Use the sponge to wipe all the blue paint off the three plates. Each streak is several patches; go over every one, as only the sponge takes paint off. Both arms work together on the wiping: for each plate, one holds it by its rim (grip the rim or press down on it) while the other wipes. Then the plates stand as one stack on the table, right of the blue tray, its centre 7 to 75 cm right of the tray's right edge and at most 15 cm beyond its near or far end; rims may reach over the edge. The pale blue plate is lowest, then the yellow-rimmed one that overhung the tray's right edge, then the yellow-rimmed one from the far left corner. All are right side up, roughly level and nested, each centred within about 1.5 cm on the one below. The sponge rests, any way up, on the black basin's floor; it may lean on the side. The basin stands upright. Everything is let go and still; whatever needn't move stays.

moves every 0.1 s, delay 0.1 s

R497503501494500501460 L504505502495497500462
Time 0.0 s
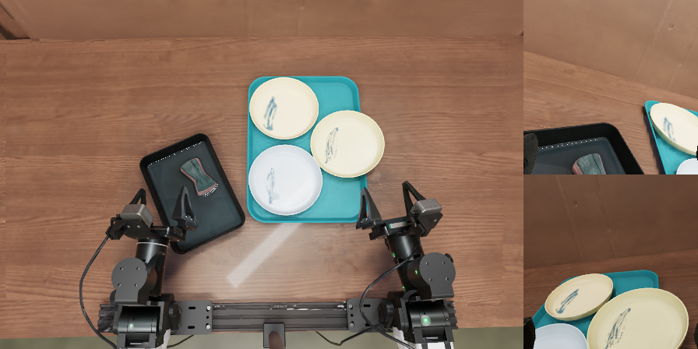C572 R560680303480502598596521520093 L449678301509505599595470493094

R495506502489500502460 L509509504490494500462
R492506503480501504466 L512514506482488500483
R491496503478503507484 L507509507479481500500
R491492505476504509492 L502503509478475500500
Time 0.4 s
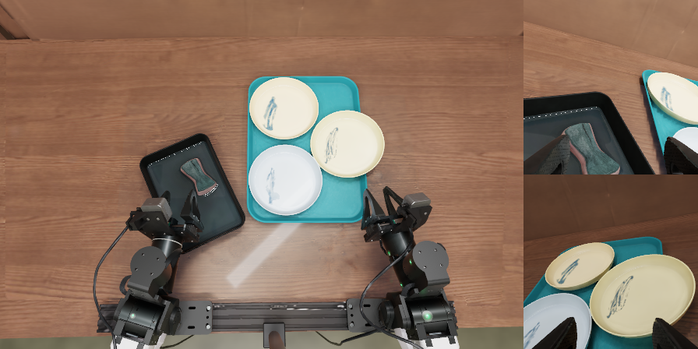C572 R557687303477522595595525518042 L457686302512524596596473495056

R493494507475506510500 L500502510479471500500
R492494508474506510500 L503500511482471498500
R490494508474505510500 L507499513484471497500
R488493508475505510500 L512498514485472495500
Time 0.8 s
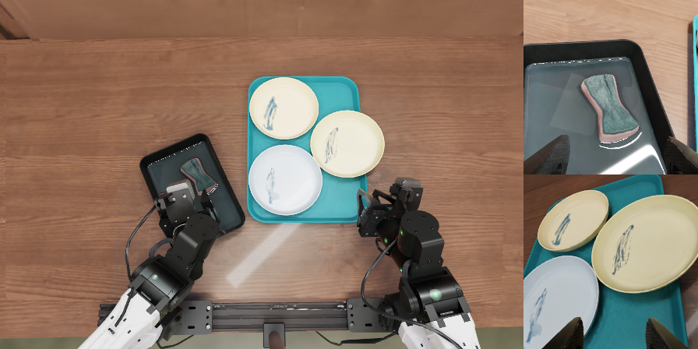C572 R554692302477553581594535504038 L461694303489557581597487522056

R484494508475504511500 L518499516486474493500
R482494508474503512500 L521503517487476492500
R480495509474502513500 L524507519487477492500
R479495510474502513500 L518515520491483492500
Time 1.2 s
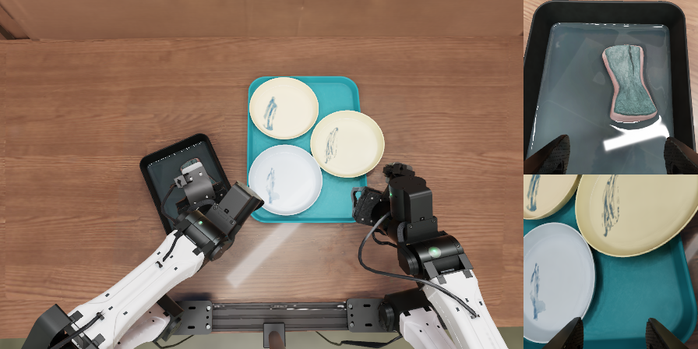C572 R551696302476578558591539486038 L464699306467575558589503546056

R479497510474502513500 L510520521495487492500
R478499511475503512500 L499522520498492494500
R477503512475503512500 L495521522501495495500
R478510513482503510500 L497513516501498497500
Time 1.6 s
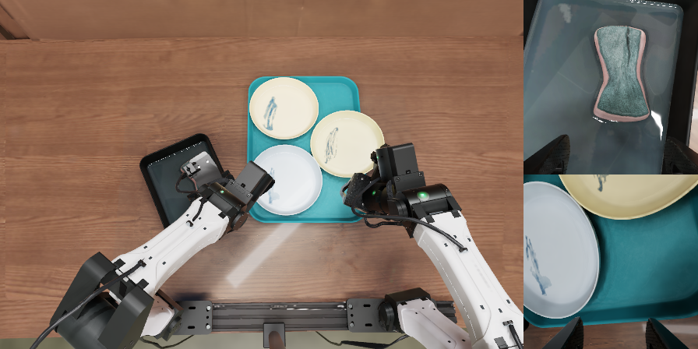C572 R546700303469591528587539470038 L466707311465581548582502557056

R478515514489502508500 L496509505
R480518513496502506500 L498505501
R480520513500502504500 L498503501
R485513507500502503500 L498503501
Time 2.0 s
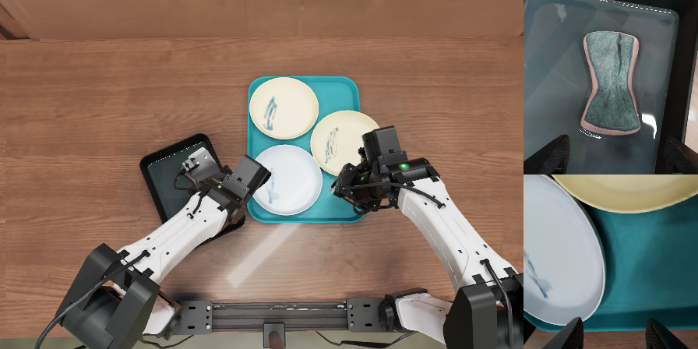C572 R541707307464592517584540464038 L466709313466581548582500558056

R493510497497502502500 L498503501
R497504498497502501500 L498503501
R496502499 L499502500
R496501500
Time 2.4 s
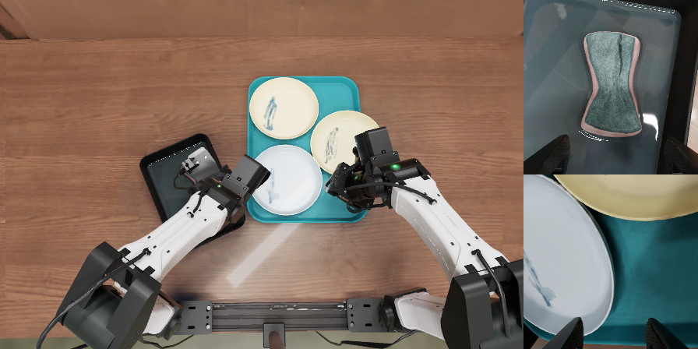C572 R539710307463592517584540463038 L466709314466581547582501558056

R496501500
R497500500
R497500501
R498499501
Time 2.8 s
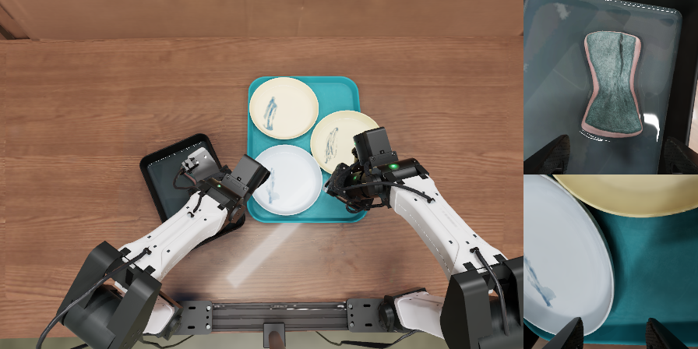C572 R538710307463592516583540462038 L466709314466581547582501558056

hold
R499499501
R500499502
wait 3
R494511501 L494509507500499500500
R489523501 L487517514500498500500
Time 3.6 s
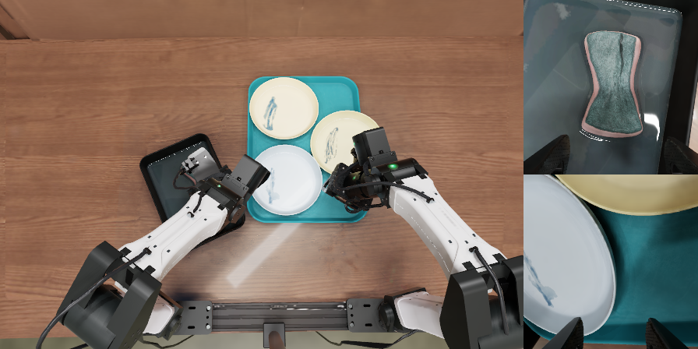C572 R538710308463591517583541462038 L466710314466581547581500558056

R489531496498500500493 L482525515
R493535491495501498493 L483526513
R496530494496501498500 L488522510497501501500
R496526495497501498500 L491518507497502501500
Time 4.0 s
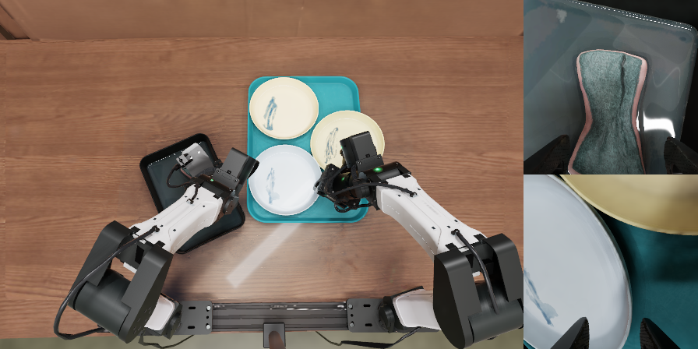C572 R533718310461590518583543464031 L461717320465581547579499561056

R501518494497502498500 L493516507
R503512493497502497500 L493516507
R505507494498502497500 L496511503
R505506494499501497500 L500509499497502500500
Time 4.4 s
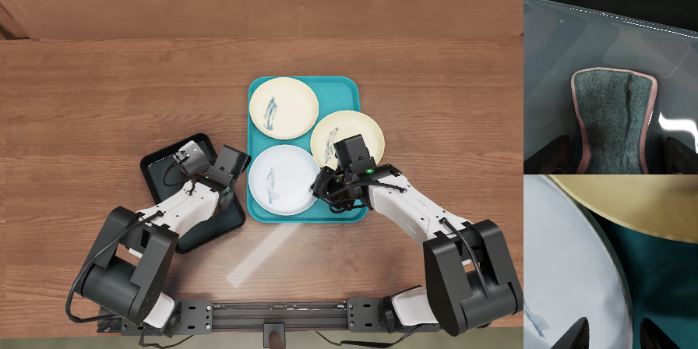C572 R531722310460590517582543463031 L457722324464580547579500561056

R505506495 L503506497497502500500
R505506495 L503506498498502500500
R504505496 L503506498498502500500
R503503498 L502506497497502500500
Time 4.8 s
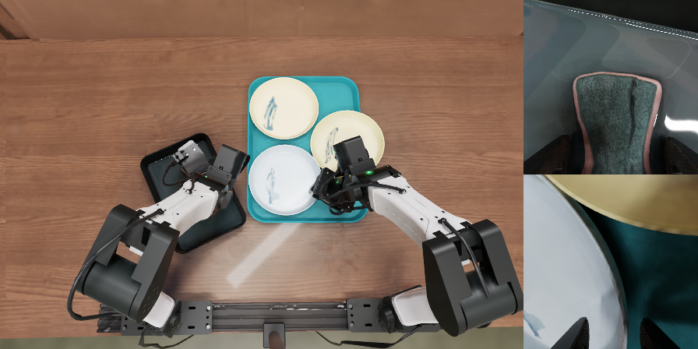C572 R531723309461591516583542462031 L457722324464580548579500561056

R502501499 L502506497497502500500
L503506497497502500500
L503506497497502500500
L502506497
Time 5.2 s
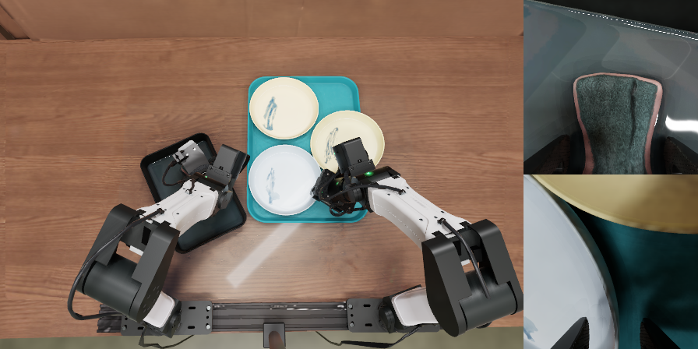C572 R532723308463591516583541462031 L457722324464580548579500561056

L502505497
L502505497
R500499501500500501469 L502506497498501499489
R500499500500500501469 L502506497498501499489
R500499500500500501492 L502504499499501499493
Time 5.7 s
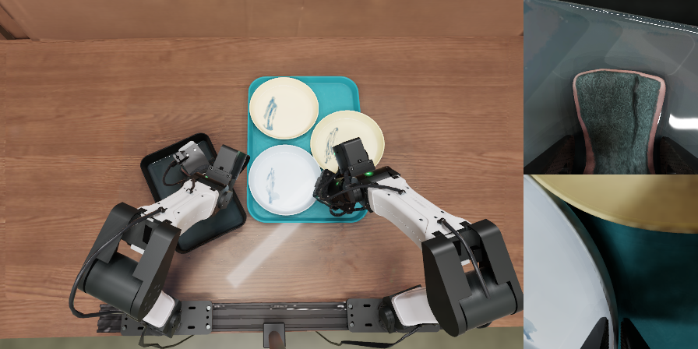C572 R532723308463591516583541462007 L457723323464581546580501560048

hold
L501500500500500500460
L500499500500500500460
L500498500500500499463
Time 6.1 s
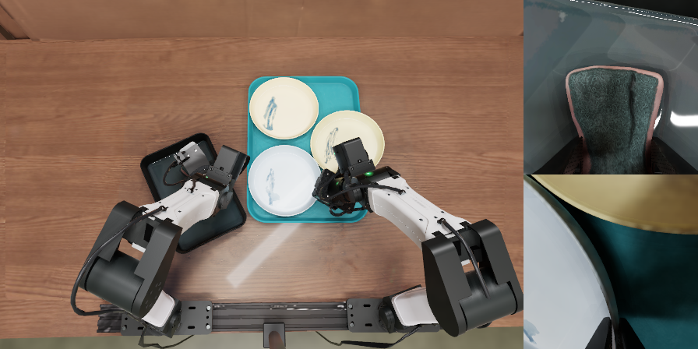C572 R532723308463591516583541462005 L457724323464581546580501560038

L500498500500500500463
L501497500500500500463
L501497500
L500480501
L500463502
L512441505503504498490
L526422515509509496490
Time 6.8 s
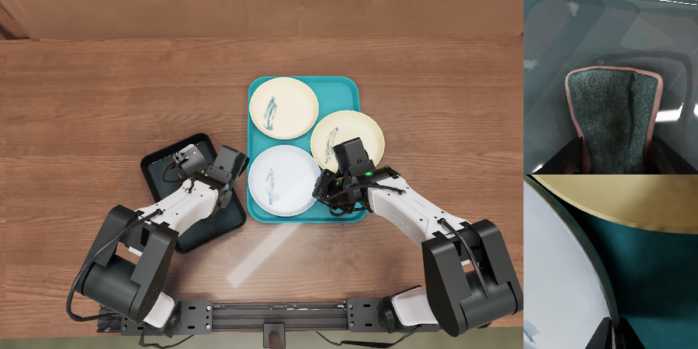C572 R532723308463591516583541462005 L456720318462584538581510558038

L550429517512520495490
L566447511510528495490
L572467501506532497490
L573472499504534497490
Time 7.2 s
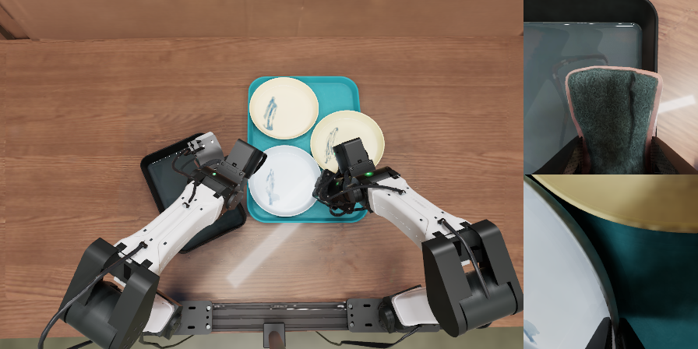C572 R532723308463591516583541462005 L471707320476583550592503540038

L574470500505534496490
L577468502506535495490
L571473501505532496490
L564481500504529497490
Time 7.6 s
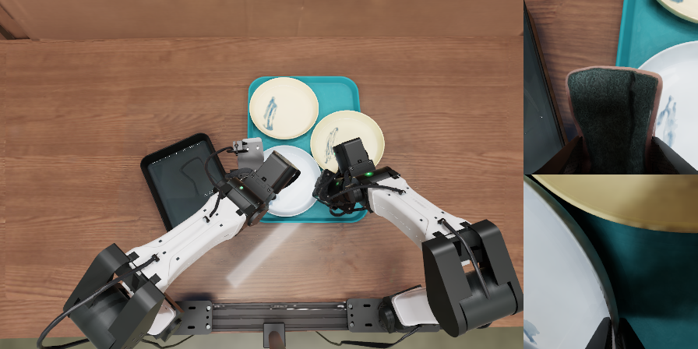C572 R532723308463591516583541462005 L494703317498584555600500504038

L544498501504520498490
L529509502504513498490
L514507502503506499490
L505505498500503501490
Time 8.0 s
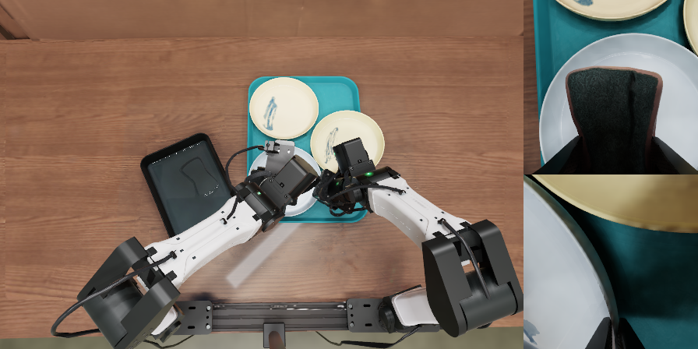C572 R532723308463591516583541462005 L508704317512582556599497483038

L504496500
L505492501
L504492502
L504492502
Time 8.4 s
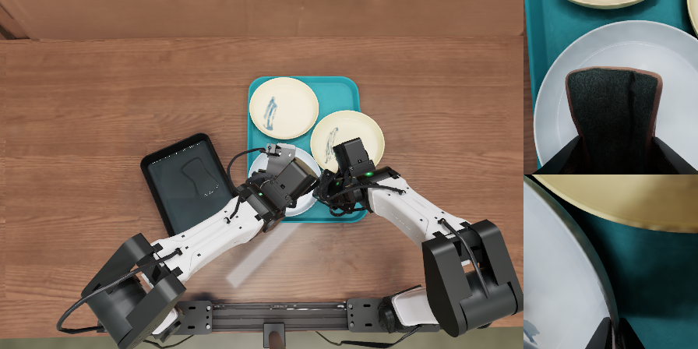C572 R532723308462591516583541462005 L508707316512583554598498482038

L504492502
L503492502
L502492503
L502492504
L502493503
L502493503
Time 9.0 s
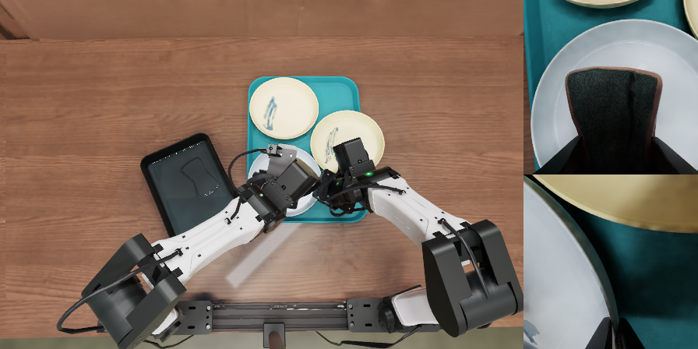C572 R532723308462591516583541462005 L508706316512583555598498481038

L501494503
L500495502
L500496501
L499497501
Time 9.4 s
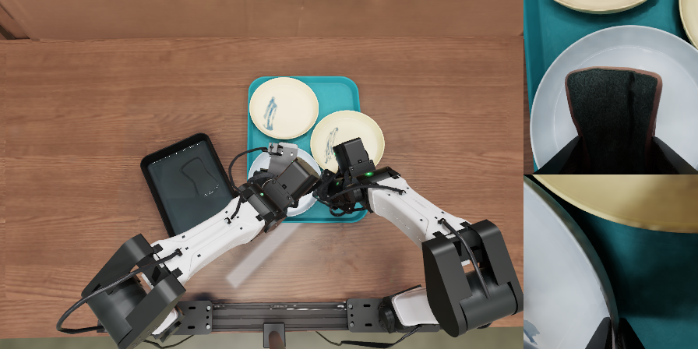C572 R532723308462591516583541462005 L509705317513582555598498481038

L500498501
hold
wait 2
L502511501502500500490
L504523501504500499490
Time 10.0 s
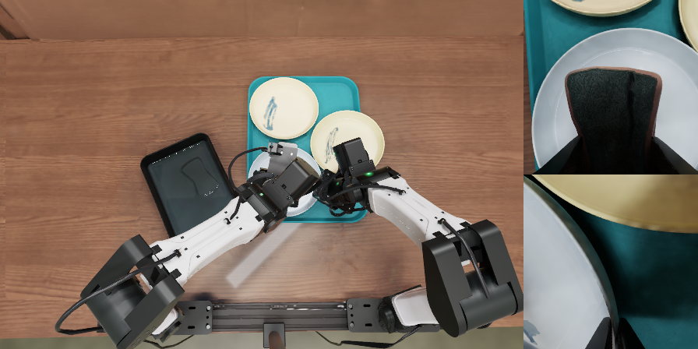C572 R532723308462591516583541462005 L509704317513581556598497481038

L502539498504500501490
L495558491500500505490
L491559490497500508490
L489550489496500508490
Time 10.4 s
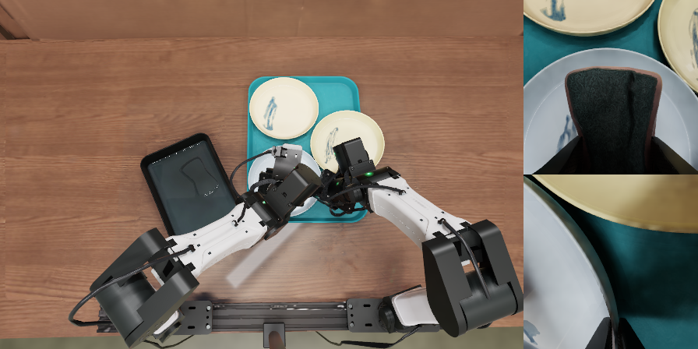C572 R532723308462591516583541462005 L513711320518575564598493481038

L489540491496500506490
L490538491496500505490
L489534491496500506490
L488530490495500506490
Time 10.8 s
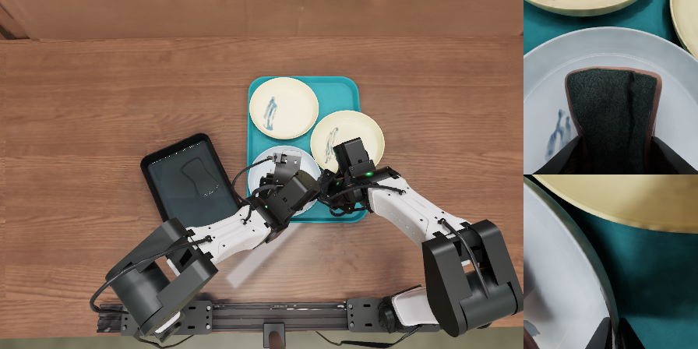C572 R532723308462591516583541462005 L513717320517575564598494481038

L489524490496500505490
L490522491496500505490
L490522491496500505490
L490522491496500505490
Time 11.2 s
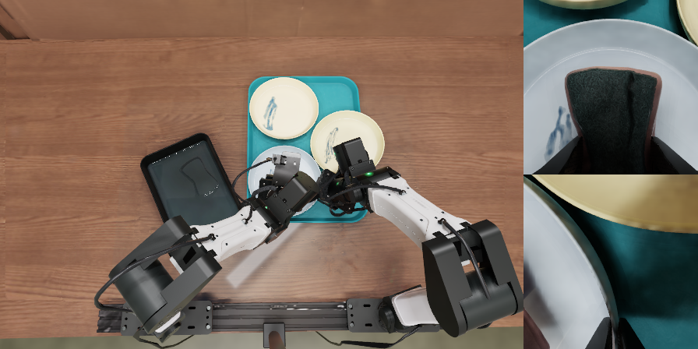C572 R532723308462591516583541462005 L513718319517575564598494481038

L492519492496500504490
L496510495498500502490
L497507496
L497507496
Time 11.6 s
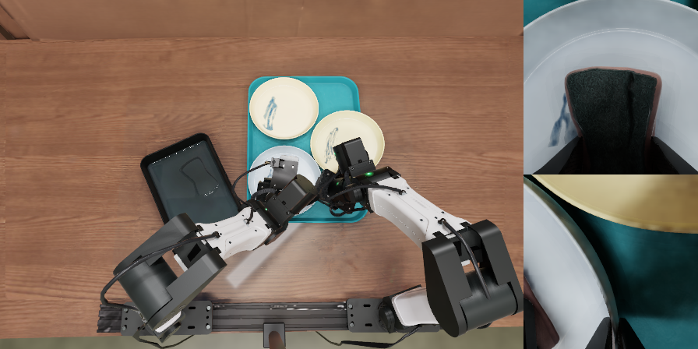C572 R532723308462591516583541462005 L511721318515576563598497481038

L497506497
L498506497
L498505497
L498505497
L498505497
L498504497
L491505503494501502490
L484505508489501503490
L485503517486501502490
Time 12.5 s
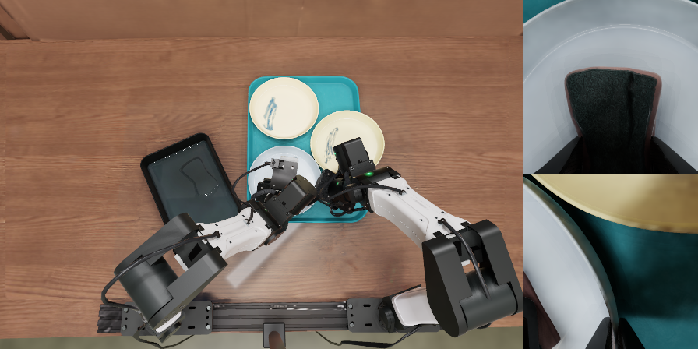C572 R532723308462591516583541462005 L511722318514578561598497481038

L487503524486500502490
L492503530488500501490
L496502533490499501490
L495502527494498501490
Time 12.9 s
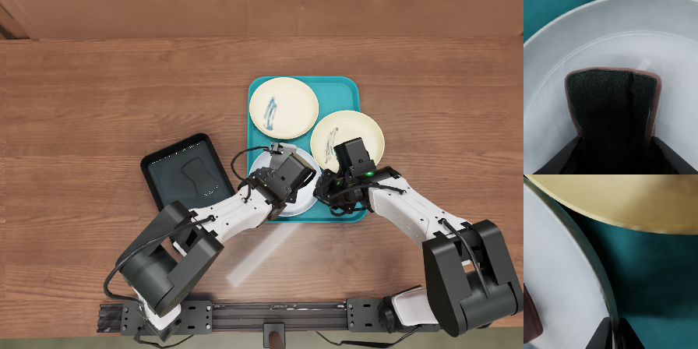C572 R532723308462591516582541460005 L510722323513587548598497479038

L494502520497498500490
L492503503501498500490
L492502493505498500490
L491502484507498500490
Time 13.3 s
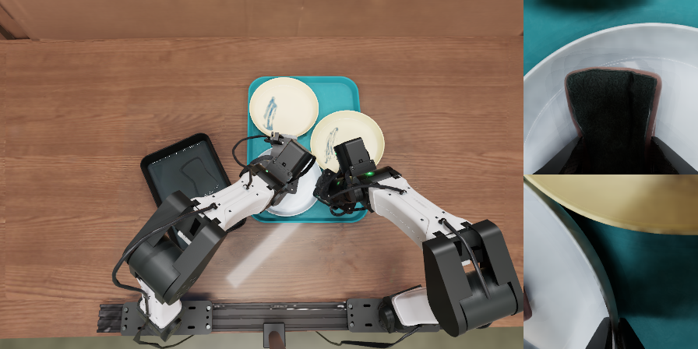C572 R532723308462591516582541460005 L510723326514588546598496479038

L489501478507497501490
L493501474507497501490
L497502472506497500490
L503503472506498499490
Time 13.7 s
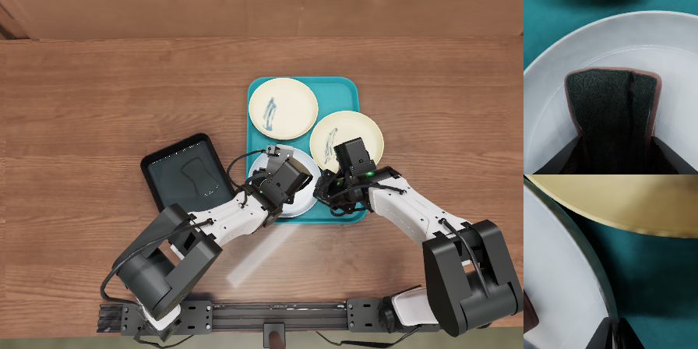C572 R532723308462591516583541462005 L508722322513581557598498480038

L508503471506499497490
L507503477502500497490
L505504484498500497490
L507496497495501497490
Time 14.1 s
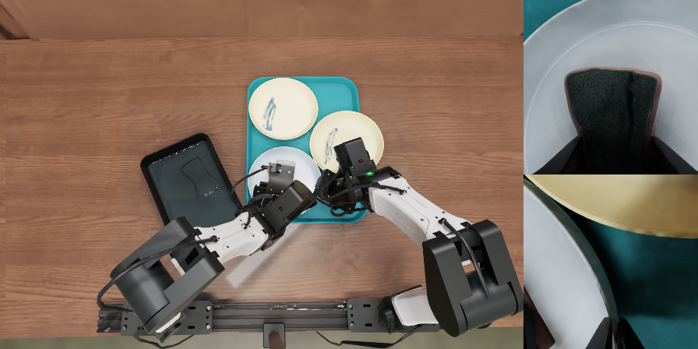C572 R532723308462591516583541462005 L508722316511575565598501482038

L509487506494501497490
L510467510493502497490
L511447513494502495490
L493435518498501492490
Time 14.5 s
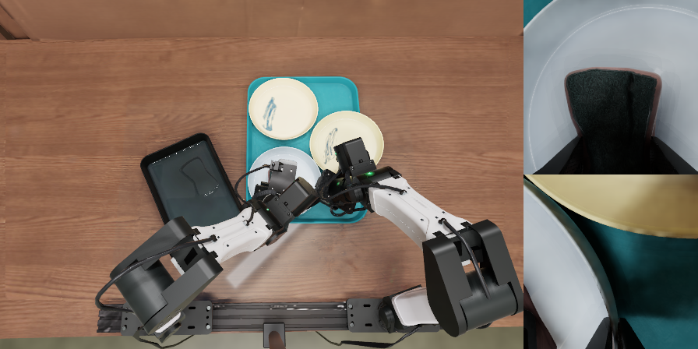C572 R532723308462591516583541462005 L507721314506582556598506481037

L478426525502500489490
L459435528505500489490
L451447527506501490490
L453463519505503493490
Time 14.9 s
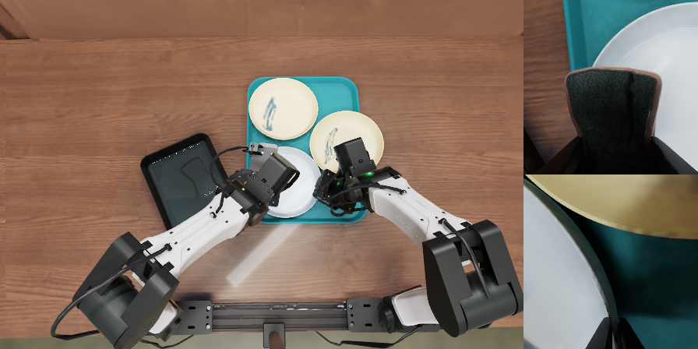C572 R532723308462591516583541462005 L492707320508585551599500485037

L459474512503505496490
L480477508504506496490
L495477508505505495490
L504476507506504495490
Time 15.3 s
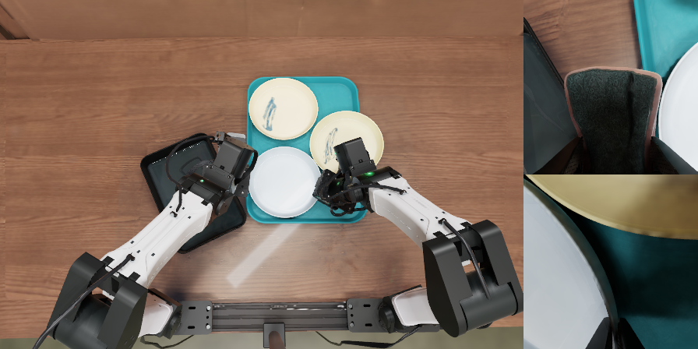C572 R532723308462591516583541462005 L481707321508587549599500483037

L503476508506502495490
L502476509507501496490
L501476509507500496490
L502479509506500496490
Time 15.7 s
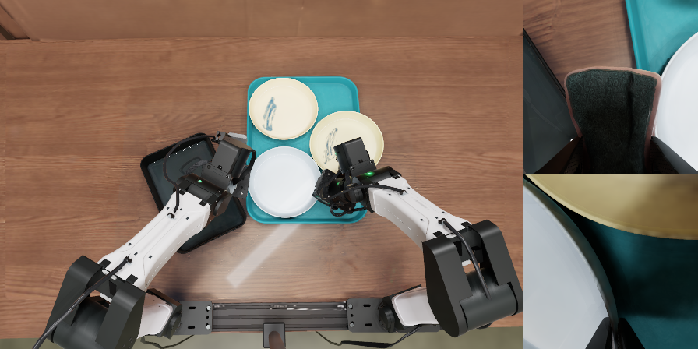C572 R532723308462591516583541462005 L481705321511586550598499480037

L502485508504499497490
L503490507503500498490
L503491506503500499490
L502493505
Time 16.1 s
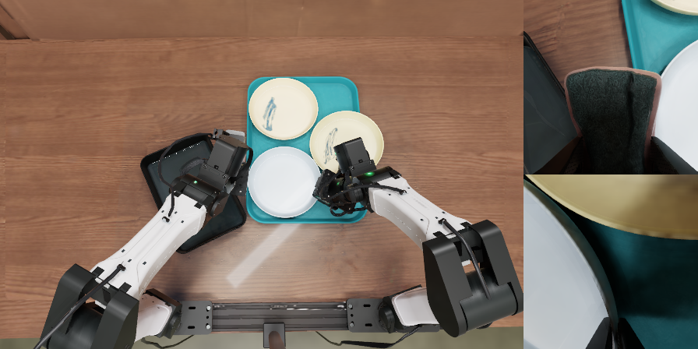C572 R532723308462591516583541462005 L481703322512585551598497481037

L501495503
L501496502
L500498502
hold
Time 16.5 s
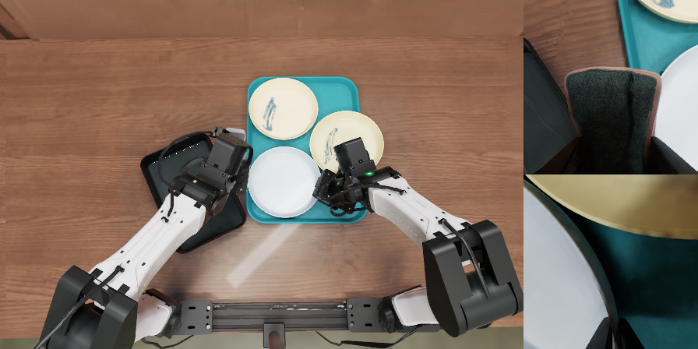C572 R532723308462591516583541462005 L482701323513584552598497480037

hold
hold
R500483501
R499466502
R509447510
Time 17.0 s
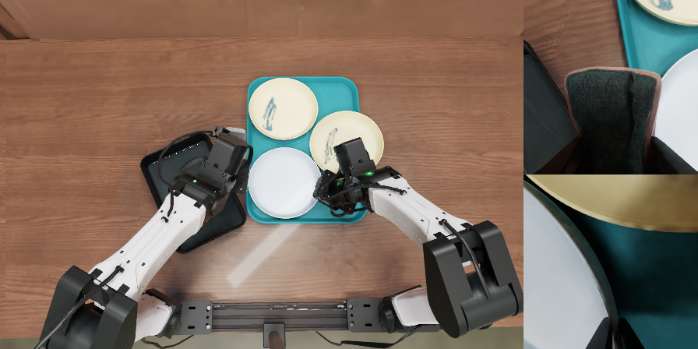C572 R533722306463592514583539461005 L482701323513584553598497480037

R518434523505500503496
R541450530506500504496
R559471533507498504496
R569488527505496504496
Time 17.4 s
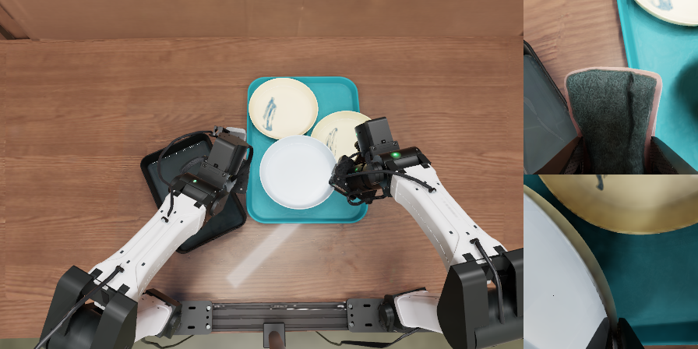C572 R546707312466593516582537456005 L482701323513584553598497480037

R568494525503493504496
R567496526503492505496
R567496527504491505496
R569496527505492505496
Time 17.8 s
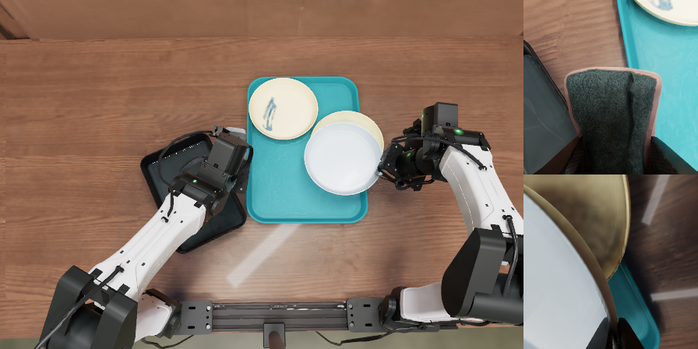C572 R569707318467593515581536455005 L482701323513584553598497480037

R570496528506492505496
R570496528506493505496
R571497528506493505496
R572498527506494504496
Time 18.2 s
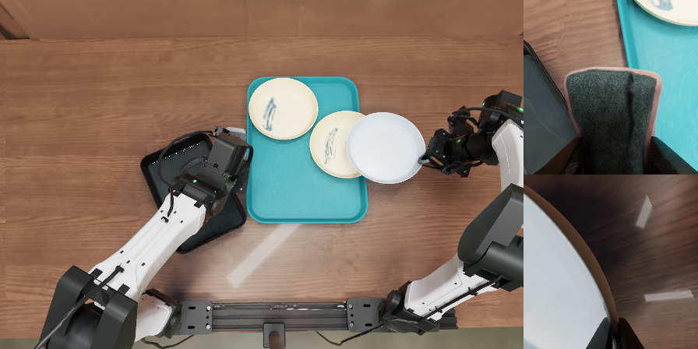C572 R598707325465593513582537457005 L482701323513584553598497480037

R573499527506495504496
R565505524506496504496
R558512521506496504496
R536527514504496504496
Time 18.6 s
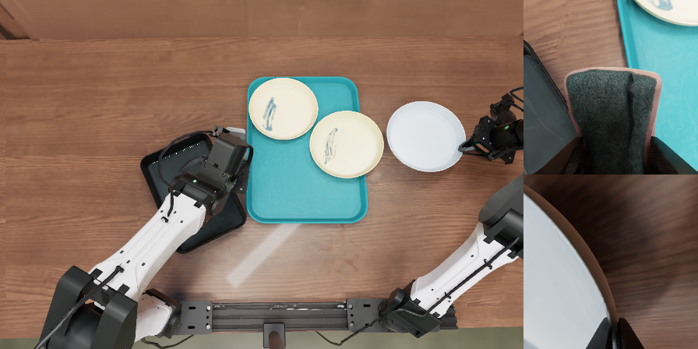C572 R619707332464592514583538459005 L482701323513584553598497480037

R520539509504497504496
R507538504503498504496
R501533500502499505496
R496529495500500506496
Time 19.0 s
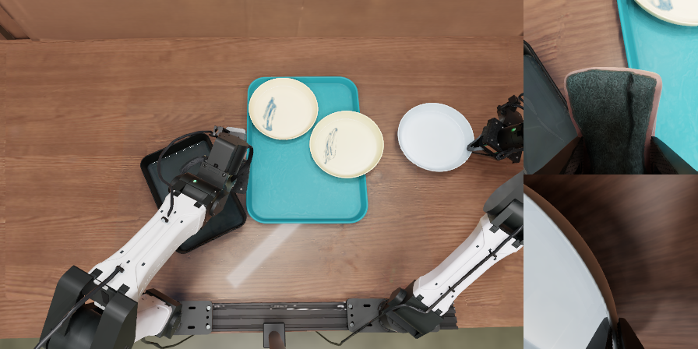C572 R627717335466592517584538462005 L482701323513584553598497480037

R496527495499501507496
R495520495499501507496
R496515496499501506496
R496511496500501506496
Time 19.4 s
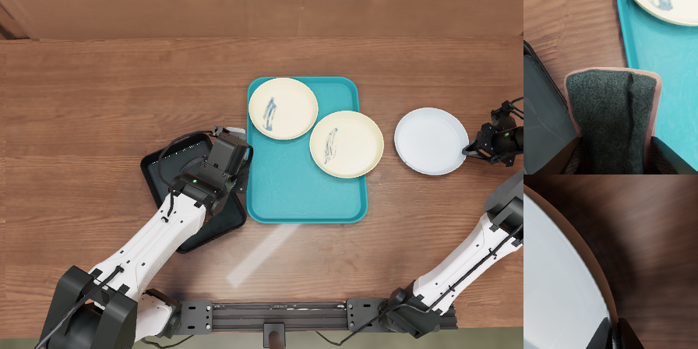C572 R627722335465592516585538463005 L482701323513584553598497480037

R497510496500501506496
R496510496500501506496
R496509496500501506496
R496508497500501506496
